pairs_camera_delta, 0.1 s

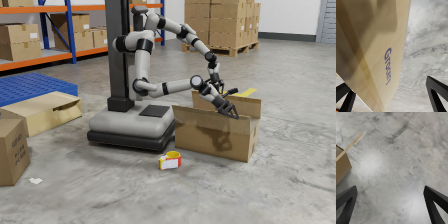R 328 22 1550, 73 67 10, 8 7 -99, 89. L 329 -115 2011, 24 97 0, 43 -11 90, 89. Base. Camera 877, 0 -94 -34

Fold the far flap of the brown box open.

R: position x=+0 y=+0 z=+0 rotation rx=-0.1 ry=+0.0 rz=+0.1 | L: position x=+11 y=-13 z=+26 rotation rx=-3.0 ry=-1.5 rz=+1.6 | base forward=+0 left=+0 turn_left=+0.0
